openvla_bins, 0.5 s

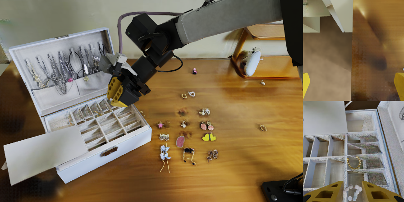R -99 -6 510, -72 68 10, -49 -61 62, 19. L -500 -159 332, -7 29 95, 100 -5 9, 94. Camera 453, 4 -70 -71

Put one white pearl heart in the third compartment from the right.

125 133 135 128 128 127 0 128 128 128 128 128 128 255
